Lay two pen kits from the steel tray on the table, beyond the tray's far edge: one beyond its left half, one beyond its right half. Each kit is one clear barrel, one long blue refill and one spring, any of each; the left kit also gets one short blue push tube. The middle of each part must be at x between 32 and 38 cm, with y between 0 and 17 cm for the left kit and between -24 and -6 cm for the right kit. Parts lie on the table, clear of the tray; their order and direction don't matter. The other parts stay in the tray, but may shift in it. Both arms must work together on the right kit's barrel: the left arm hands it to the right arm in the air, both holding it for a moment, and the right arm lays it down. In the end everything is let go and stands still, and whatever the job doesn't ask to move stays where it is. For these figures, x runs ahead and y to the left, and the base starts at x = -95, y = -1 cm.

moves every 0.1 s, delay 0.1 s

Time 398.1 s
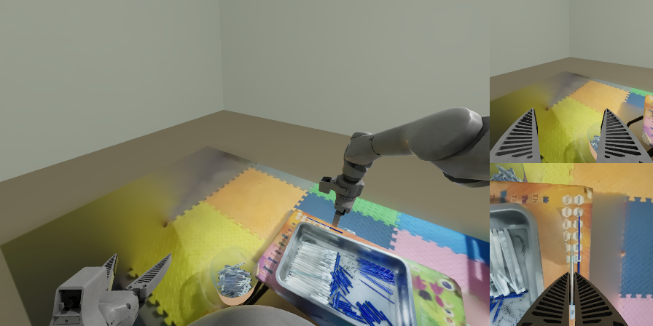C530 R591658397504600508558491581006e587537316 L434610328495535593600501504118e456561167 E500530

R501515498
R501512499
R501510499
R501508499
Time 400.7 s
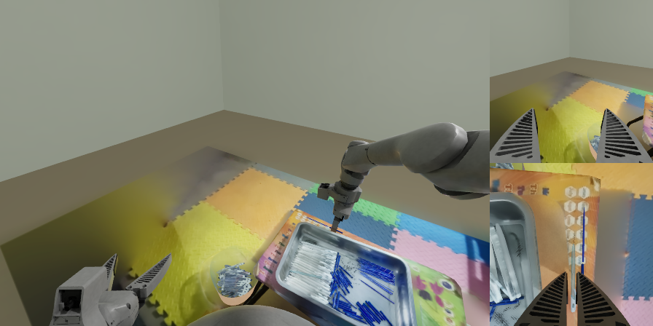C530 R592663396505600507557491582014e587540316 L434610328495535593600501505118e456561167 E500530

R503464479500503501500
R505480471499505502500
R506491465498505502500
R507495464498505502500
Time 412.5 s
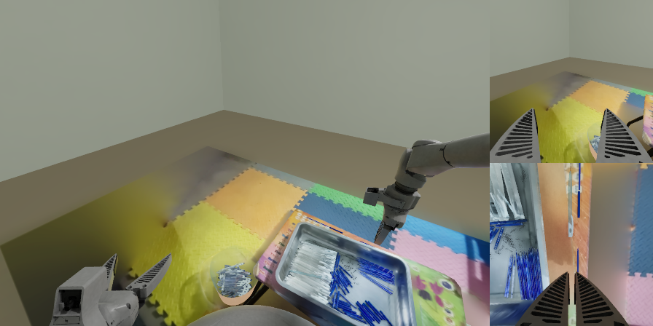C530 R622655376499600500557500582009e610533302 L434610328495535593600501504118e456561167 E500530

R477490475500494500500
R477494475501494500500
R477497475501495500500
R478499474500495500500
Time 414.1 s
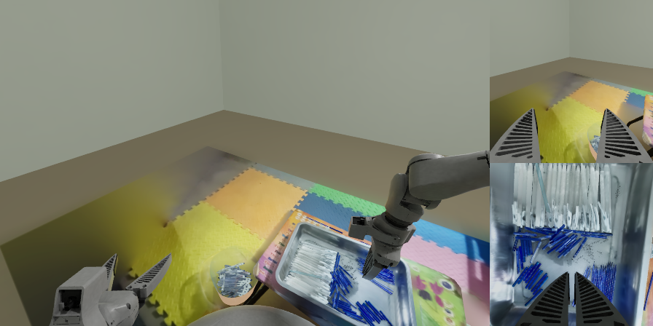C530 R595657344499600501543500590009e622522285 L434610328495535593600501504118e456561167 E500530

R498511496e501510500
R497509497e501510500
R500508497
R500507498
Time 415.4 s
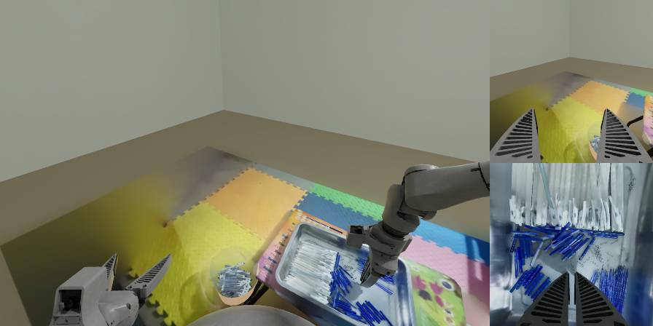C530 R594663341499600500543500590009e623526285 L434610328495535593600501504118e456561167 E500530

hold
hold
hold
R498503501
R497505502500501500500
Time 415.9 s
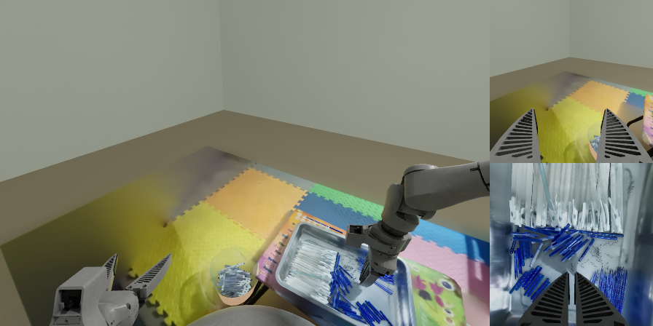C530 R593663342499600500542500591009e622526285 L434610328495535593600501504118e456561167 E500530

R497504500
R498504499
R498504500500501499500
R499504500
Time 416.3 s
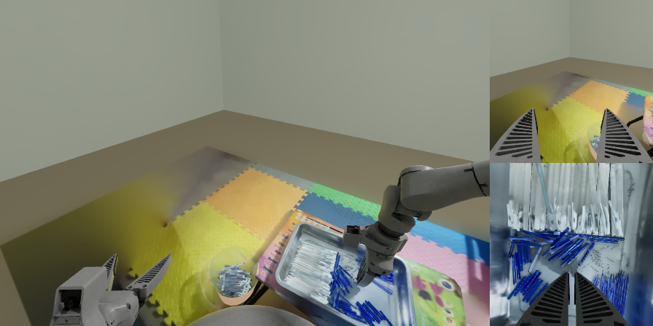C530 R592664343499600501543500590009e622527287 L434610328495535593600501504118e456561167 E500530

R501504499
R502504498
R502503499
R501503499
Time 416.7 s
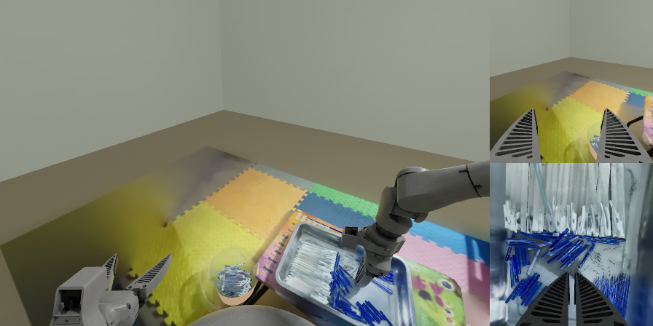C530 R592666343499600501544499590009e621527288 L434610328495535593600501504118e456561167 E500530

R500502499
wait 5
R500501500
hold
hold
R500501500
hold
R500502500
R500502500500501500495
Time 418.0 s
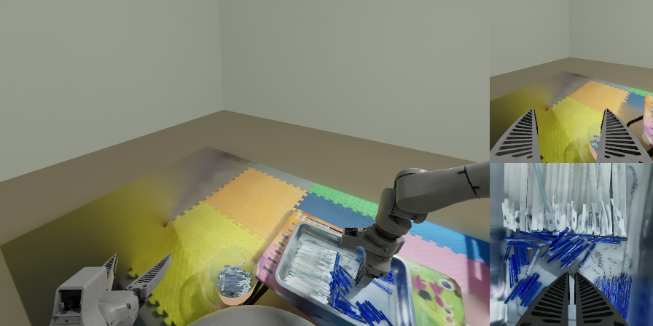C530 R592667343500600501544499590009e621528288 L434610328495535593600501504118e456561167 E500530

R500500500 B500500500
R500500500500500500507
R501500500500500500508
R501500500500500500506
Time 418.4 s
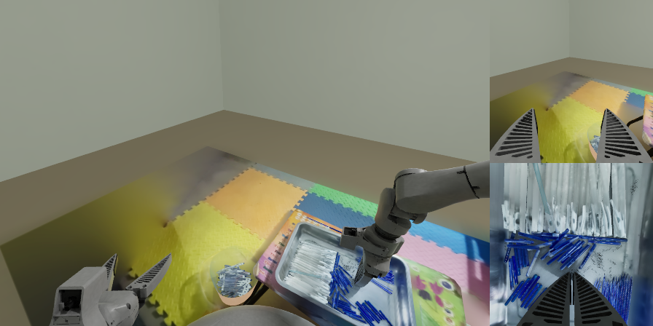C530 R591667343499600501544499590005e621528288 L434610328495535593600501504118e456561167 E500530

hold
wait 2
R501501499499500499500
hold
R501501499
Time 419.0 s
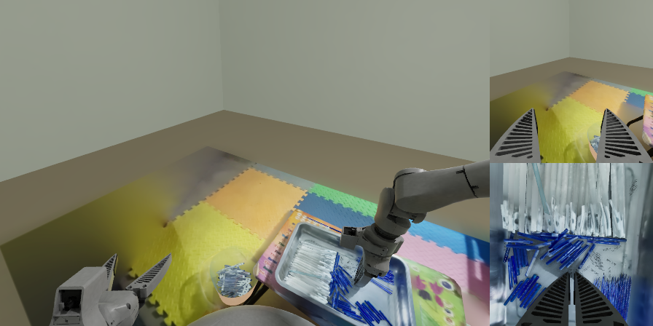C530 R591667343500600501544499590007e621528288 L434610328495535593600501504118e456561167 E500530

R501501498500500500495
R501501498500500500495
hold
hold
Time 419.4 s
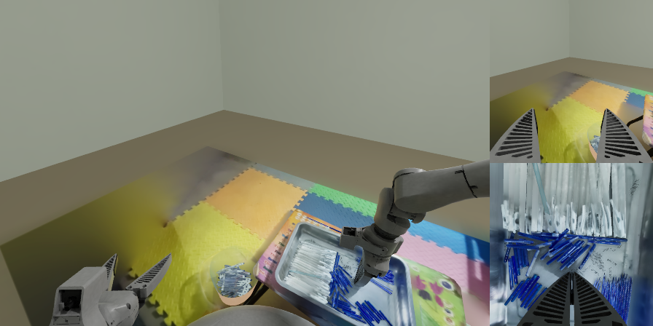C530 R591667343500600501544500590002e621528288 L434610328495535593600501504118e456561167 E500530

hold
R501497500
R501493500
R501481500
R501472501
R501479504
R502491504
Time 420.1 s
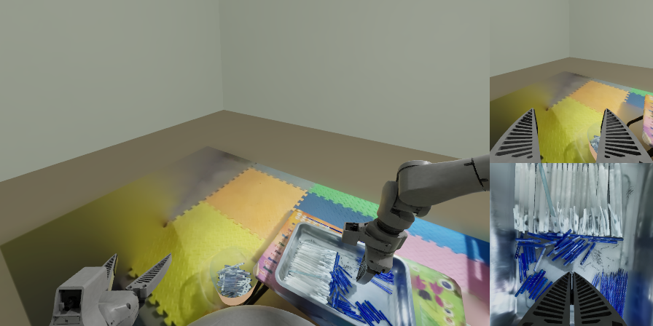C530 R591660342499600500544500590002e622525287 L434610328495535593600501504118e456561167 E500530

R503498501
R502499500
R502499501
R502499501
R502499501
hold
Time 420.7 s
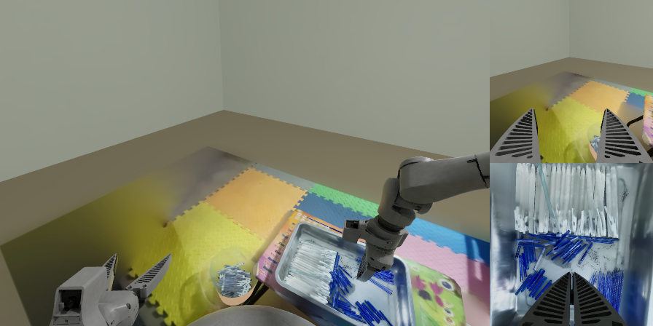C530 R591659343500600501544500590002e622524286 L434610328495535593600501504118e456561167 E500530

hold
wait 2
R506497506500501500500
R511494513500502500500
R516490523500503500500
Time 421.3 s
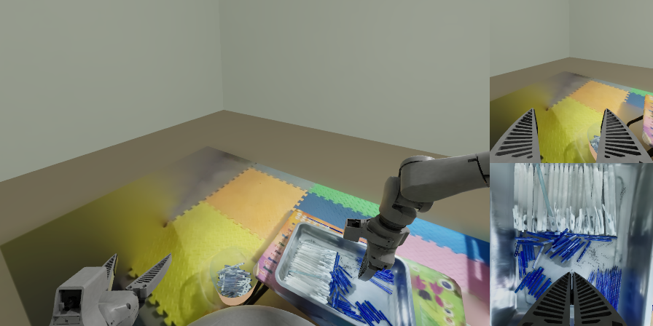C530 R593658344500600500545500589002e622524287 L434610328495535593600501504118e456561167 E500530

R518488528500504500500
R520486532501504500500
R512492520
R512495520501502500500
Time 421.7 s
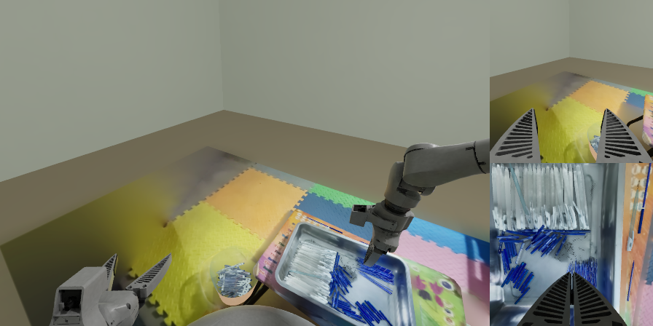C530 R601654353500600500550500586002e620523289 L434610328495535593600501504118e456561167 E500530

R516495525500503501500
R521494531500503500500
R514497521
R513500520501501500500
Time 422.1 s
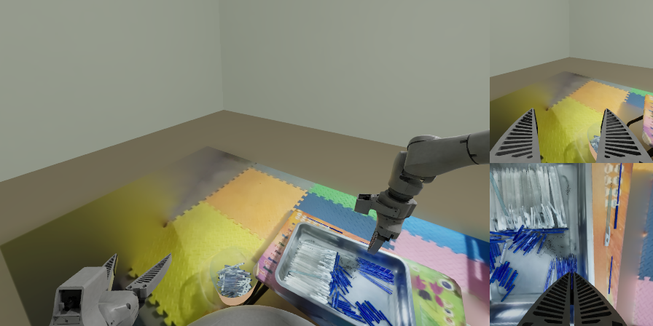C530 R608651362500600500554500584002e617524293 L434610328495535593600501504118e456561167 E500530

R517501525500502501500
R522502530
R514503521
R511513517500501500500
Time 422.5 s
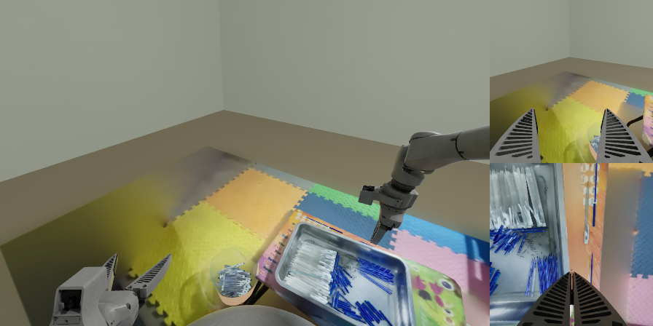C530 R615650371500600500556500583002e613527298 L434610328495535593600501504118e456561167 E500530

R510520517
R510523514
R502522507
R497521502
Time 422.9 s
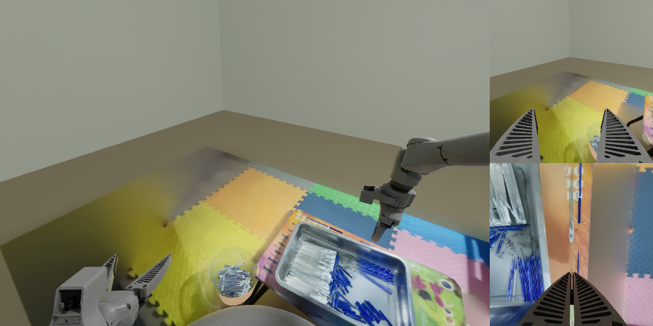C530 R621656378501600500557499582002e609535303 L434610328495535593600501504118e456561167 E500530

R494519499
R495515500
R495512501
R495510502
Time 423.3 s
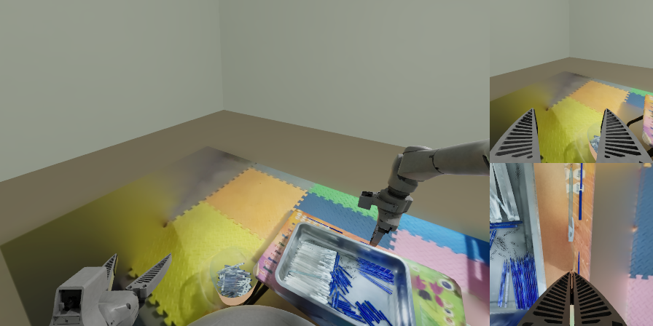C530 R621662377501600500557500582002e607540304 L434610328495535593600501504118e456561167 E500530

R494507502
R494506502
R494506503
R495506503
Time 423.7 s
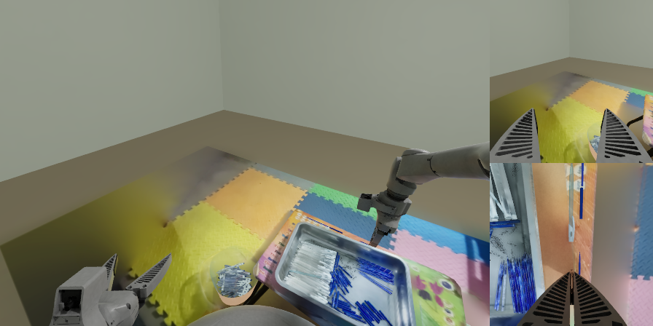C530 R621664377501600499557500582002e606542304 L434610328495535593600501504118e456561167 E500530

R495506502
R494505502
R494504502
R494503503
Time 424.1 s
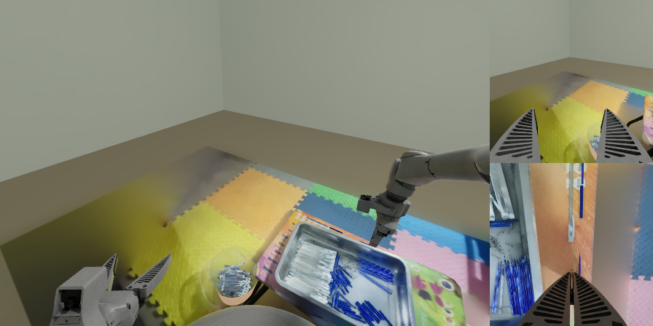C530 R621666377501600499557500582002e606543304 L434610328495535593600501504118e456561167 E500530

R495503503
R495503503501500501508
R494502502501500501508
R494502502501500501507
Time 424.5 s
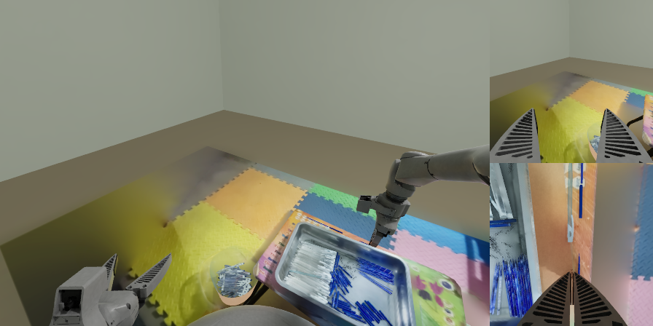C530 R621666377501600500557500582004e605543304 L434610328495535593600501504118e456561167 E500530

R496500502
R497500502
R497500502
R498500501
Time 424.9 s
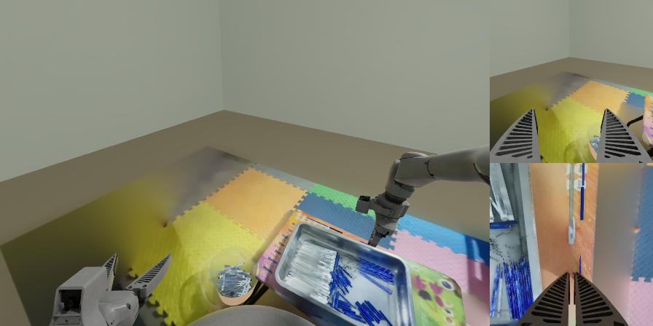C530 R620667378500600500557500582008e606543304 L434610328495535593600501504118e456561167 E500530

hold
hold
hold
hold
R500492500 L506502503499503501460
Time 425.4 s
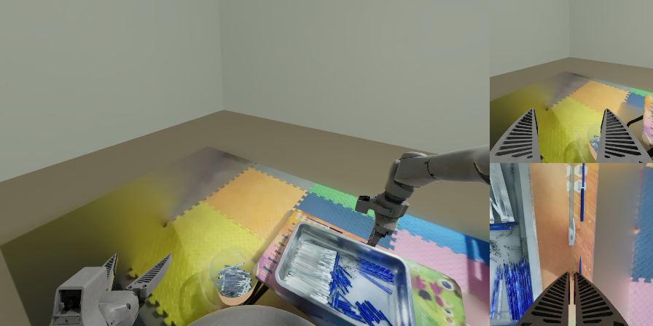C530 R620667378500600501557500582008e606543304 L434610328495535593600501504118e455562167 E500530

R500483500 L512504506499505502460
R501472499 L519505509498508503460e462514504
R502465498 L525507511497511503460e453518508
R502462498 L527507513497512504460
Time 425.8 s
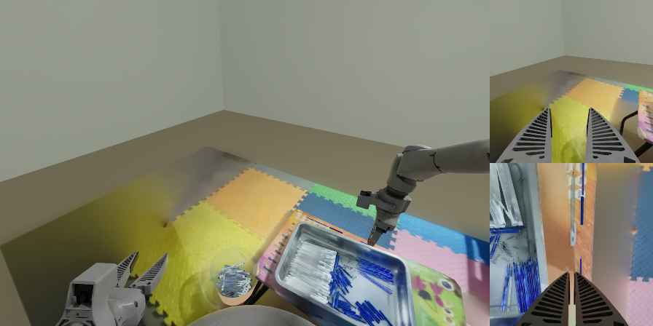C530 R619659377499600501557500582008e608537303 L439612331502538593600504497054e448565168 E500530

R499466489501500499514 L528506514497512504474
R496471478501500498514 L528506514497512504489
R494473475502500498508 L528505515497512504500
R492479473503500498500 L527506515497512504500
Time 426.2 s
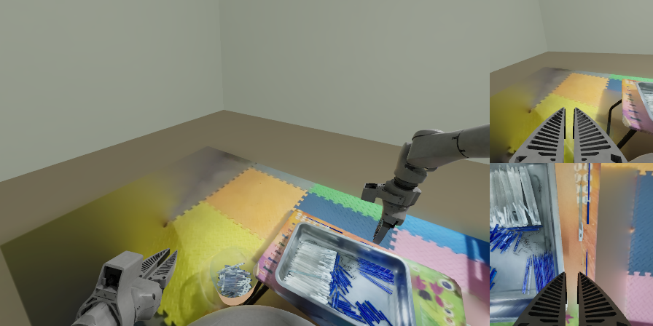C530 R617648371501600501557499582020e615526297 L450616335514543589598508480014e435575175 E500530

R491485470503500498500 L528505515498512504500
R491488468503500498500 L527505514498512504500
R493490476503499499500 L529509515497513505500
R495492484 L531510517496514506500
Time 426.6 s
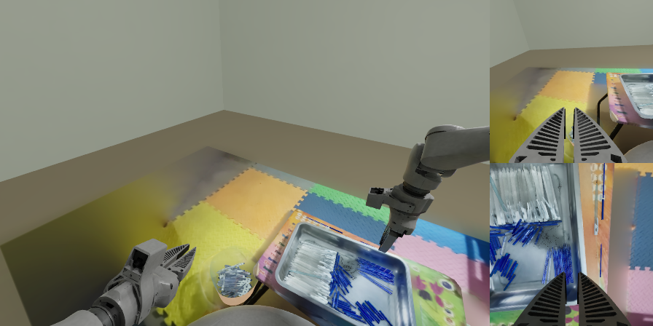C530 R613643359503600504558495582021e622519286 L461619341527547584593511464014e424585188 E500530

R498495491 L524506514497511505500
R501498496 L523505515498511505500
R503500499 L528509516497513505500
R504500500 L522507515498511504500
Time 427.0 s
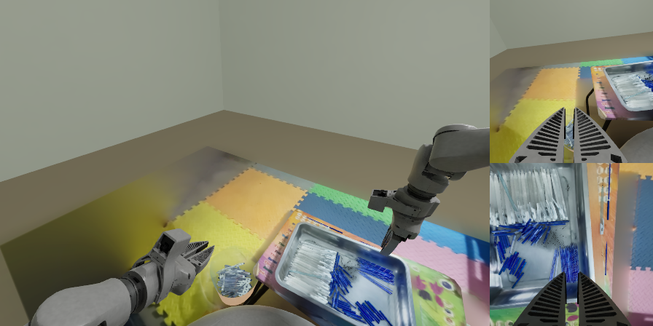C530 R611641355502600506557494582021e624518281 L473622346538553576584514448014e414593207 E500530

R504501499 L521505516498511504500
R502501500 L529509515496513505500
L524506514497511504500
L522504516498511504500
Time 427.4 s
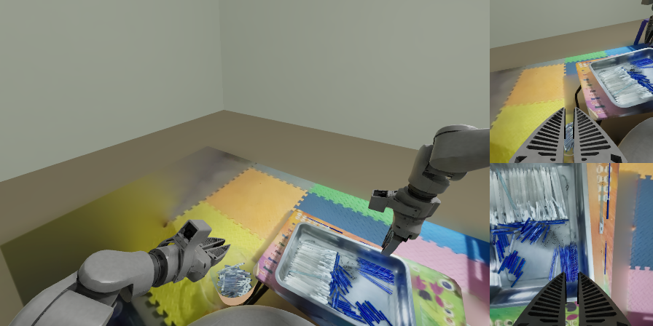C530 R612641355503600506557494582021e624518281 L483626351546559566573516434014e406596228 E500530

Re501505498 L529508516497513504500
Re501505498 L522506515498511504500
R498502496 L521504516498511504500
R499500498 L528508515496513505500
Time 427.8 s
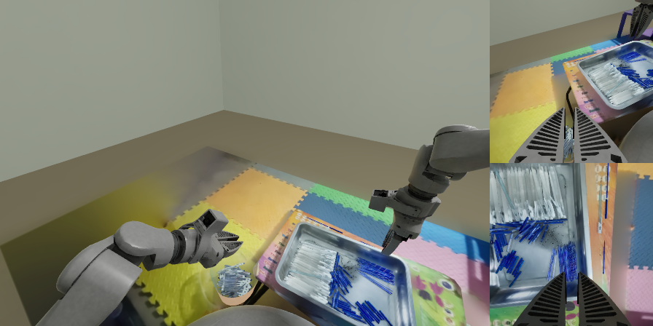C530 R612641355503600506557493582021e624519280 L494629356553564555561517422014e403595248 E500530

L520504515497510504500
L519502517498511504500
L528507514497515505500
L519501514499510504500
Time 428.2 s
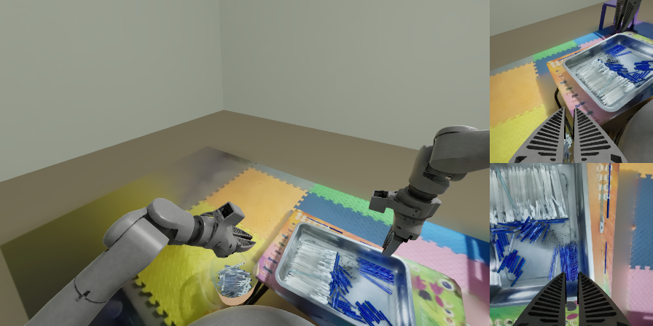C530 R612641355503600505557494582021e624519280 L504634359558570541545515412014e403590267 E500530

L517499515499510504500
L526506510496515505500e514481545
L528504513496517505500e517474552
L526500516497516505500
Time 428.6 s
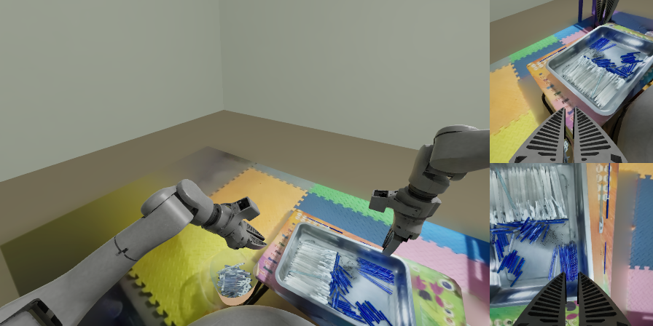C530 R612641355503600506557494582021e624519280 L514638362559576526527512404014e407582284 E500530

L529502512498514509500
L533503510500511512500
L522498510502505508500
L520498506502504509500e527472530
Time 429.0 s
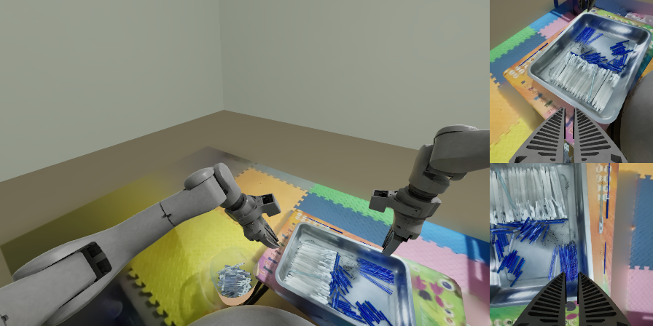C530 R612641355503600506557493582021e624519280 L525641364553584513508510401014e419572303 E500530

L523507498502506515500e540464536
L525502496503507517500
L524498494503507516500
L522500488502507516500
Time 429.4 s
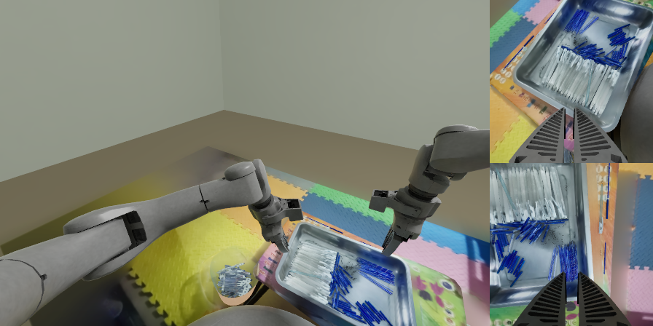C530 R612641355503600506557493582021e624519280 L534645361536593510497512401014e434560314 E500530

L520501487503507517500e560457515
L518502488503508517500e563456508
L517500492503508516500
L516505493501505511500
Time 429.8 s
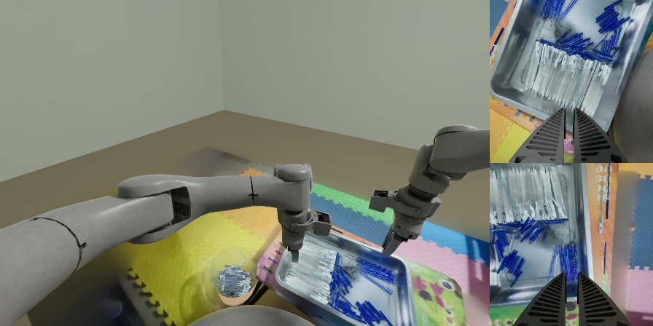C530 R612641355503600506557493582021e624519280 L540649355513599509483511402014e457547319 E500530

L515510492498502505500
L510513492497501503500e525491493
L507513492497501502500e521490493
L506505500
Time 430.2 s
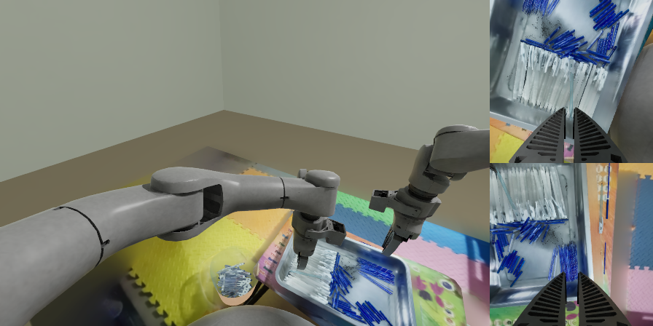C530 R612641355503600506557493582021e624519280 L544653351505600506480507402014e471542316 E500530

L504505501500501501500
L502507500
L502507498499500501500
L501507497e510495496
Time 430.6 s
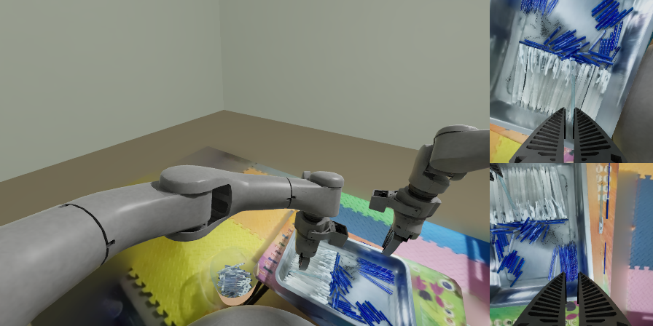C530 R612641355503600506557493582021e624519280 L545655352504600507479507402014e476540315 E500530

L502507497498500501500e510494496
L503503503
L502504501
L500503500
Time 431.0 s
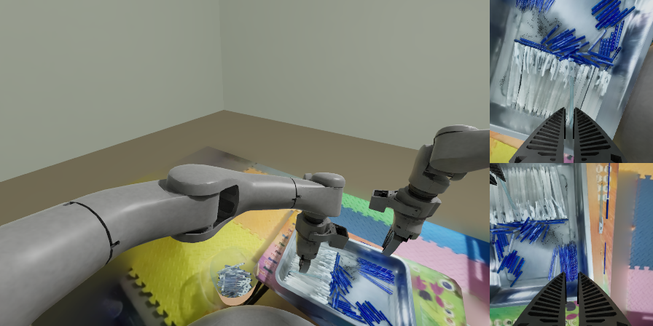C530 R612641355503600506557493582021e624519280 L546658351503600505480505402014e479539313 E500530

hold
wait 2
L500503500
L501505499
L501505499
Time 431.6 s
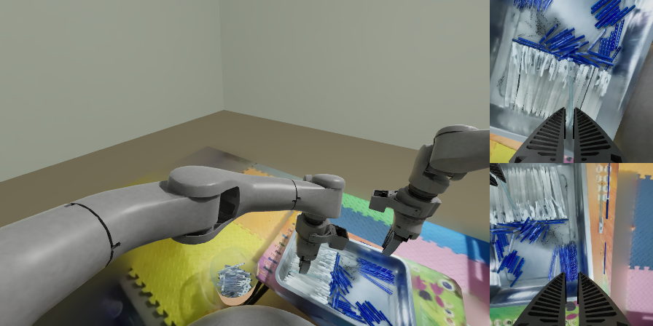C530 R612641355503600506557493582021e624519280 L546659351503600504479505402014e479540313 E500530

L501505501
L500506501
L501506501
L501504501e506497497
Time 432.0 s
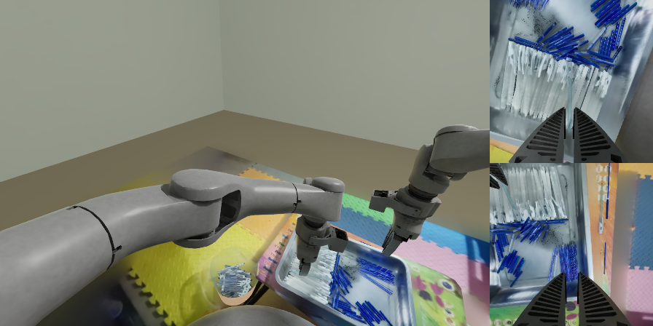C530 R612641355503600506557493582021e624519280 L546661351502600504479505402014e480541312 E500530

L500503501e506496498
L501500501
hold
L501501500
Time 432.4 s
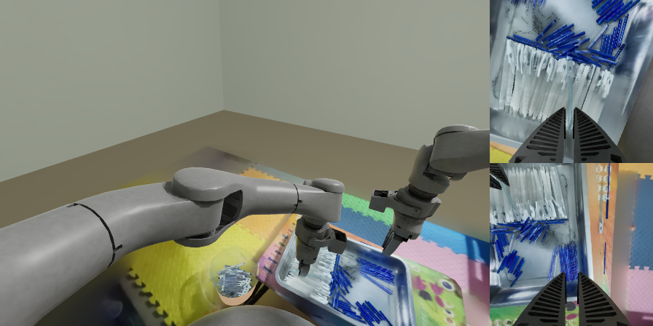C530 R612641355503600506557493582021e624519280 L546662351502600505479505402014e481540312 E500530

hold
L501502499
L501502498
L501502498
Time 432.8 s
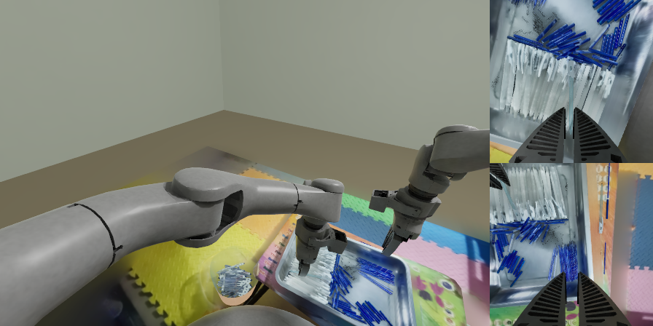C530 R612641355503600506557493582021e624519280 L546662351502600505479505402014e481540312 E500530

L501502499
L501502499
L501502499
L501502499
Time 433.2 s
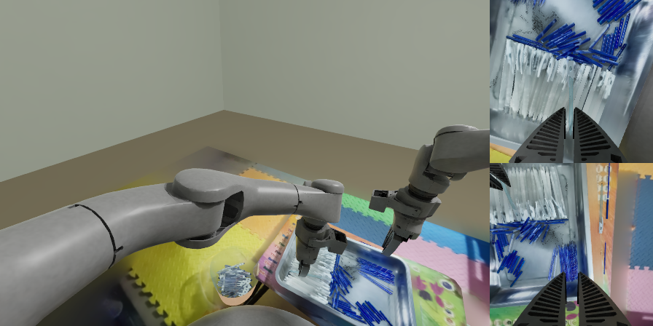C530 R612641355503600506557493582021e624519280 L546663351502600505479505402014e481541312 E500530

L500502499
L500502499
L500500500
hold
L500499500
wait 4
L499501499
hold
L500501500499500500495
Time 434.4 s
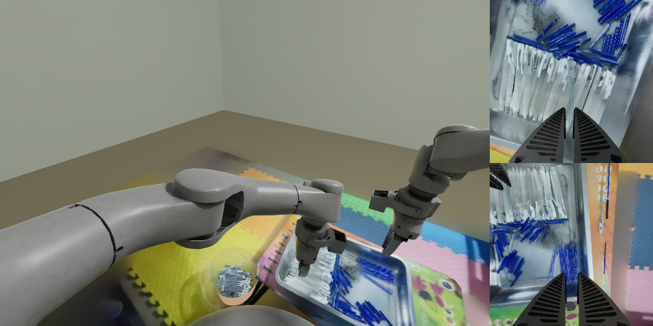C530 R612641355503600506557493582021e624519280 L546663351502600505479505402014e481541312 E500530

L501501499499500500495
L500500499500500500495
L500500499500500500495
L499500501500500500495
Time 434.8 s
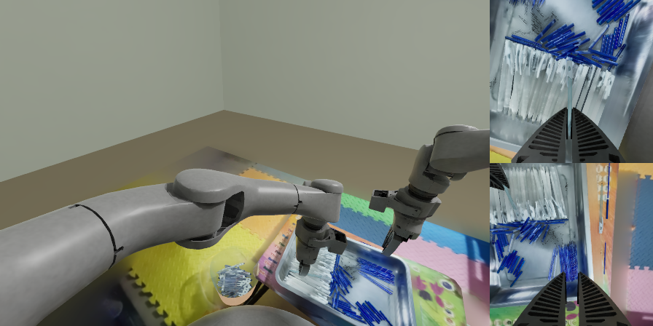C530 R612641355503600506557493582021e624519280 L546663351503600504479505402006e482541311 E500530

L500500501500500500495
L500500501500500500495
L500500501500500500495
L500496500500500500508
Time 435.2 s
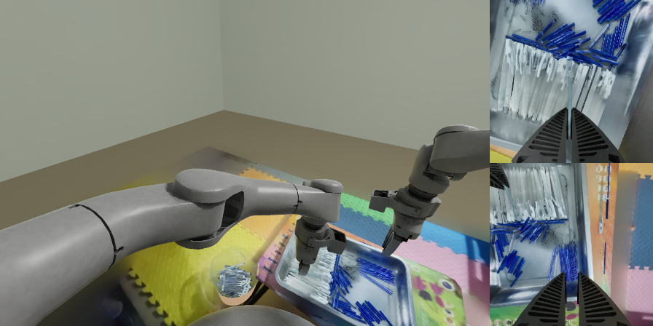C530 R612641355503600506557493582021e624519280 L546663351502600504479505402005e481541312 E500530

L500492500
L500481499
L500473500
L500480501
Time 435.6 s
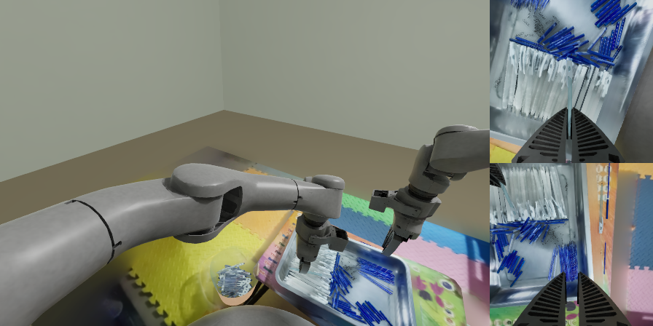C530 R612641355503600506557493582021e624519280 L546659351502600504479505402005e481539312 E500530

L500492501
hold
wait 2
L501498499501500499500
L503496500504501498500
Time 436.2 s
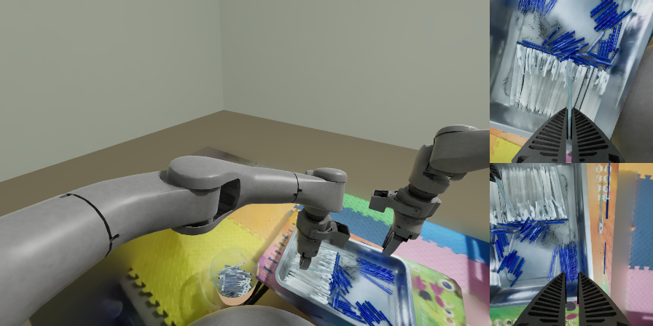C530 R612641355503600506557493582021e624519280 L546655351503600505479505402005e479536314 E500530

L505494503509503496500
L507492502513505495500
L506491503515506494500
L507491504515506494500
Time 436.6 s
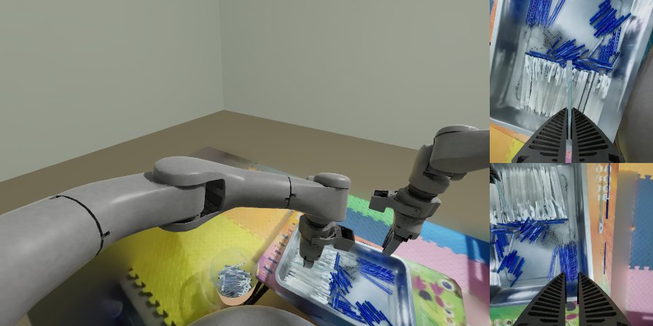C530 R612641355503600506557493582021e624519280 L549652351509598518474519405005e472538317 E500530

L508491504516505493500
L511491504516505493500
L511493502515506493500
L510493503516506494500
